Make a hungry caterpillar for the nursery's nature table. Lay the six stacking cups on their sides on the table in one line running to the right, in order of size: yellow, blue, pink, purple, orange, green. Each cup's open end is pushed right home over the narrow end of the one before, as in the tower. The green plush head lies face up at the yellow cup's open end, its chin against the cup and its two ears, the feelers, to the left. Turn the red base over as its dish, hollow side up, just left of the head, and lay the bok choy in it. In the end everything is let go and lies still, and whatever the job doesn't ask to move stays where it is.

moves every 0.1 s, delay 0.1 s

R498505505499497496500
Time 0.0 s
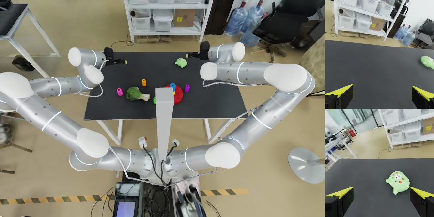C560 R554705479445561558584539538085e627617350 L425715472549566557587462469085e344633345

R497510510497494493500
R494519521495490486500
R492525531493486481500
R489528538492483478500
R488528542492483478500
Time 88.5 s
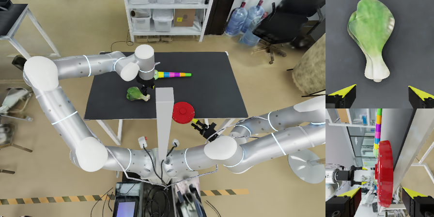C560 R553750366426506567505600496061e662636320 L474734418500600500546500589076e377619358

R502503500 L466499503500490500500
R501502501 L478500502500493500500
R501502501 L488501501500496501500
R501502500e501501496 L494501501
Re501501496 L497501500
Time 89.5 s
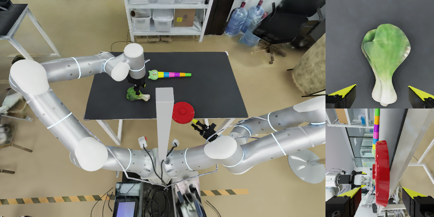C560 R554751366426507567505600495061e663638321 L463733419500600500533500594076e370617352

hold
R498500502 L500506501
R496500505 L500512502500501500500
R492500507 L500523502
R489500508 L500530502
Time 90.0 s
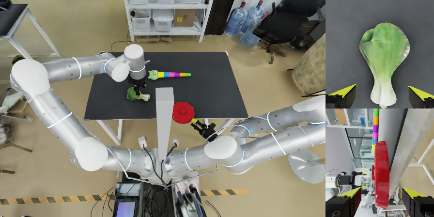C560 R553752367427507568505600495061e663638322 L463736419500600501534499594076e371618353

R487501508 L499533499
R487501508 L499533498499501500500
R489500507 L499529498
R490500506e501506507 L499526497
R493500504e502505502 L500518497
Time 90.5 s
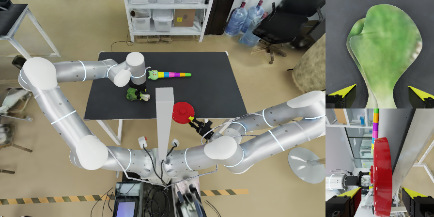C560 R548752372427507568505600495061e662641329 L463749420500600501535499594076e373623359

R495499503 L500512498
R498500501 L500505500
L500503500
hold
hold
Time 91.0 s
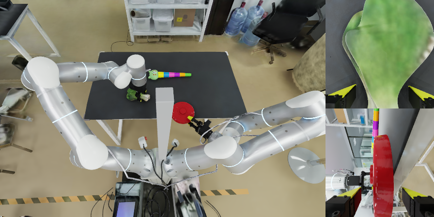C560 R546752373426507567505600495061e662643330 L462753419500600501535500594076e373624361

hold
R500499500500499500460 L500501500500499500460
R500499500500499500460 L500501500500499500460
R500499501501500500460 L500500500500500500460
R500500500500500500471 L501500500500500500460
R500501500499500500477 L500500500500500500464
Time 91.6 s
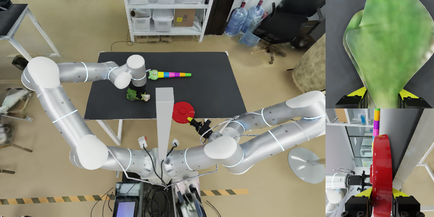C560 R546752373426506567505600496024e662642330 L462753420500600500535500594037e373624361

R500501500500500500477 L500500500500500500464
R500501500500500500477 L500500500500500500464
R500495500 L500493500
R499488500 L500487500
R497473502 L501472501
R495461504 L502461501
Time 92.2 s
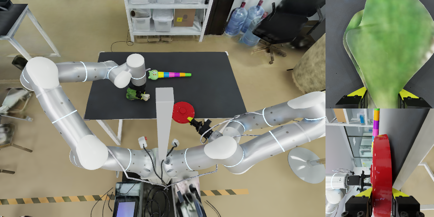C560 R546750373426508567505600493023e662639326 L462750419499600499534501594037e373623360

R486456514498497502490 L499455503501502499490
R477457522493494504479 L494455504501504499490
R467457532492491506479 L475465510500510498490
R462460538491490507479 L459474515500517497490
R460465540487493510490 L443483517498517497490
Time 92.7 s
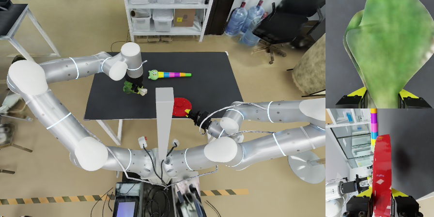C560 R539735382422515561498596473021e657629315 L456733421501600498549501587037e367618349

R459468539483496512490 L439485517498518496490
R460474537479500514490 L439485518498518496490
R460476537477503515490e487504542 L440486517498518497490
R462481535475505516490e486506542 L451487516499514498490
R462480536473507518490 L459489514499511498490
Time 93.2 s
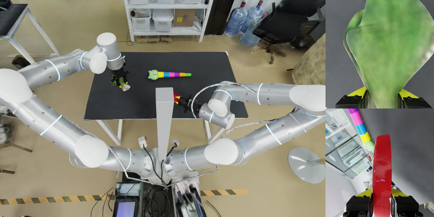C560 R522724400419520556473572436021e650628332 L428727427504600493579501562037e355618338

R463484536472508517490 L474492509500507498490
R462484536472509517490 L483494507500503499490
R462487536471510518490 L493497502
R463489537472510519490 L498498502
R463493537472511519490
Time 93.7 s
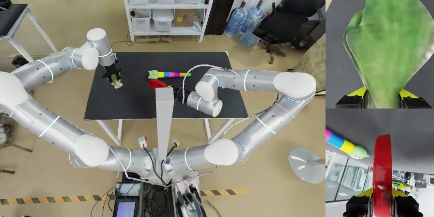C560 R505718417423527558443513419021e641631351 L418724430505599491585500553037e352619335

R463495537472512518490
R463499537472512519490
R463502538472513519490
R465507538472514519490e471521537
R465510538472515519490
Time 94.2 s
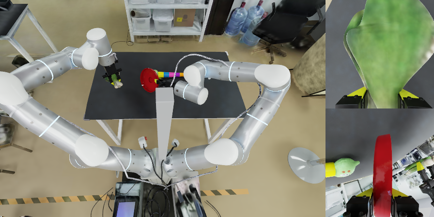C560 R489717435427534560432450446021e629640369 L418724430505599491585500553037e352619335

R465512538473515518490
R466514538473515518490
R467517537474514517490e459516528
R467518537475514516490e455513525
R465514538481512512490
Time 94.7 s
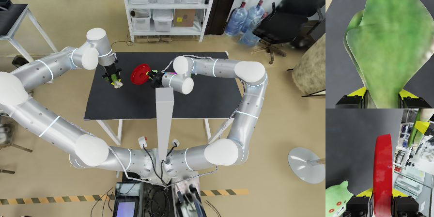C560 R472722452431542560449414502021e613649383 L418724430506599491585500553037e352619335

R466515537483512511490
R475522529487510507490e456507514
R480520522493506503490e463505510
R488518512498503501490
R494519507
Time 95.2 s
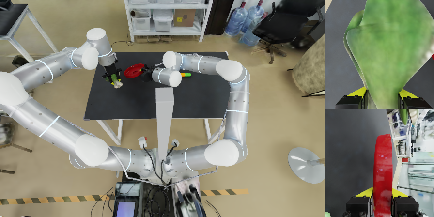C560 R460730465435547560466412532021e595654391 L418724430506599491585500553037e352619335

R498518502
R500516501e490502502
R499508501e488496500
R497500502
R498499502
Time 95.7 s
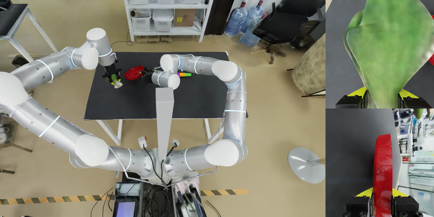C560 R459737466436547560466412532021e591656392 L418724430506599491585500553037e352619335

hold
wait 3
R500503500499500500514
R500506500499500500509
R500509499500500500513
R500510498500500500506e492497500
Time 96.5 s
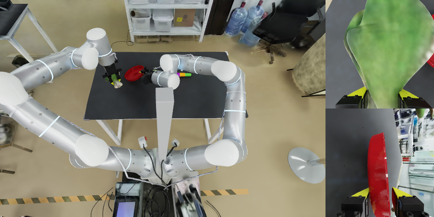C560 R459738467436547560466412532031e591657392 L418724430506599491585500553037e352619335

R500511497500500500510e490495500
R498508499501499499507
R499509499500499500510
R500511499500500500507e494500501
R500509498500500500510e492496499
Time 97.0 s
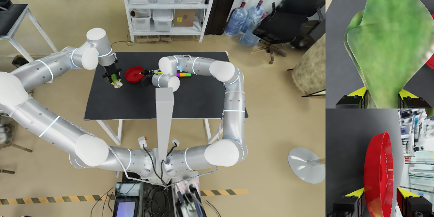C560 R460744466436547560466412533046e589657393 L418724430506599491585500553037e352619335

R498504498501499499507
R501502496
R505502494
R510501490
R513499488
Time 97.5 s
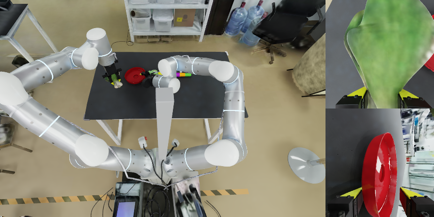C560 R461746465435547560466412532054e588655392 L418724430506599491585500553037e352619335

R515499486e507480491
R515499486e506479491
R511498488
R509499491
R506500495
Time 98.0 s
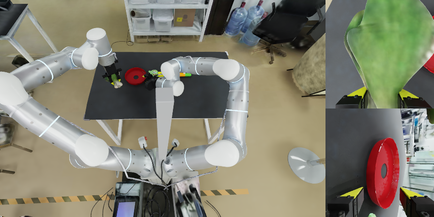C560 R467746459435547560466412532054e591649389 L418724430506599491585500553037e352619335

R503500498
hold
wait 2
R504491496 L507501506
R508483493 L514503512
R518467484 L530508524
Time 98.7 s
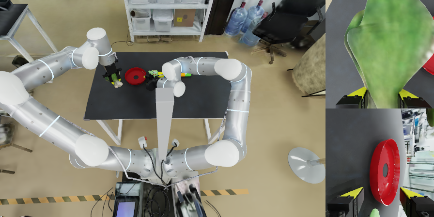C560 R469745457436547560466412532054e594646387 L419724432506599491584500554037e354619338

R526458476 L543510534
R538462468500501500530 L552512541
R546472462500502500530e532455459 L554513543
R554485457499503499517e534458455 L553513544
R555489454499503497500 L553513543
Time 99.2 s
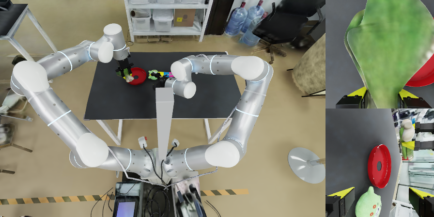C560 R485730444436547561467412533082e608630374 L438729450505599491584500554037e365626357

R556492454498503498500 L539516531
R555493455499503499500 L525520519
R546493463499503500500 L511523509
R538494468498503500500 L504525504
R525495479e519492473 L500527500
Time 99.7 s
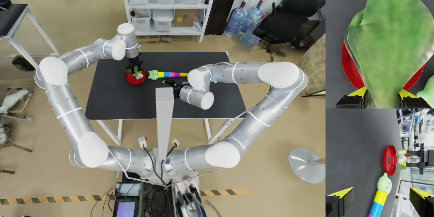C560 R508726424440550563466413536083e626620354 L452737461506599492585499553036e376634371

R517497487e510494482 L499527499
R507498494 L499523498
R503499498 L500520497
L501514497
L500510497
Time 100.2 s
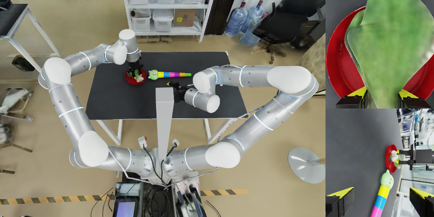C560 R514725420441550564466413537083e631618347 L451747462506599492585499553036e376638374

L500506498
L500504498
L501503498
L501502498
L501502498
L501502498
L501502499
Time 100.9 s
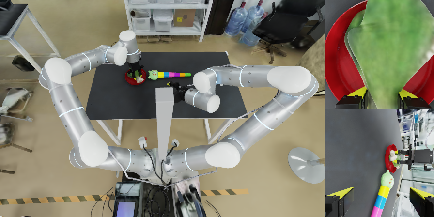C560 R514725420441550563466413537083e631618347 L451748461506599491585500553036e376639375

hold
hold
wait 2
L500500500500500500530
L500500500500500500530
L500500500500500500524
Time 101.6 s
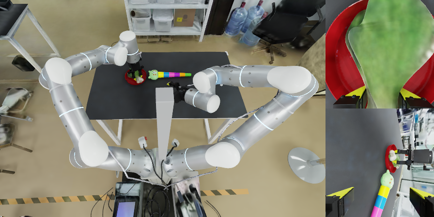C560 R514725420441550563466413537083e631618347 L452749461506599491585500553050e376639375

L500500500500500500505
hold
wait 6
L500493500
L500485500
L500468501
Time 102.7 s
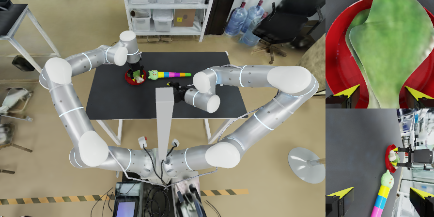C560 R514725420441550563466413537083e631618347 L452748461505599491585500553065e376638374

L500456502
L492450504
L484451503
L460461499
L442469495
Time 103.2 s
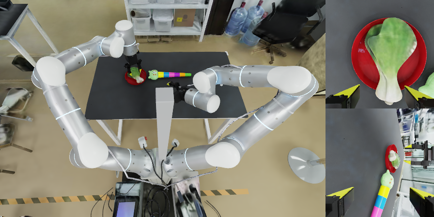C560 R514725420441550563466413537083e631618347 L447729459505599490585500552065e374630367

L430476491
L427479490
L429480489
L431479490
L442482491
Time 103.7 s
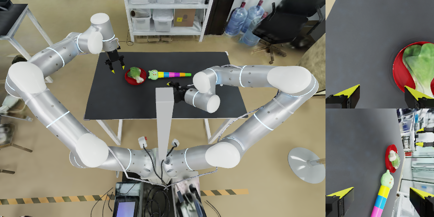C560 R514725420441550563466413537083e631618347 L417717455505599491586500551065e361623351

L452485493
L468491494
L479495496
L490498497
L496500498
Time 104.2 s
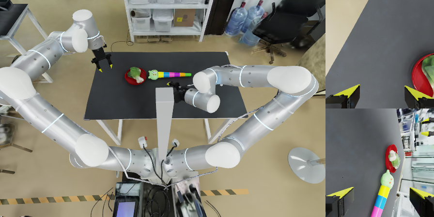C560 R514725420441550563466413537083e631618347 L399712452505600492585500553065e355621342

hold
hold
hold
hold
hold
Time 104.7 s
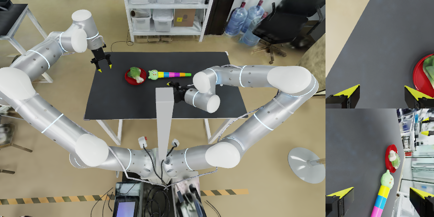C560 R514725420441550563466413537083e631618347 L399712452506599491585500553065e355621342

hold
hold
hold
hold
hold
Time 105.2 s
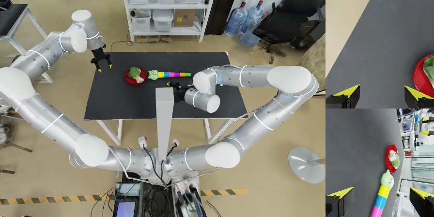C560 R514725420441550563466413537083e631618347 L399712452506599491585500553065e355621342

hold
hold
hold
hold
hold
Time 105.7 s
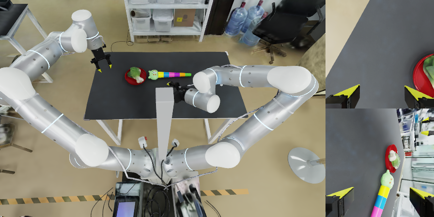C560 R514725420441550563466413537083e631618347 L399712452506599491585500553065e355621342

done
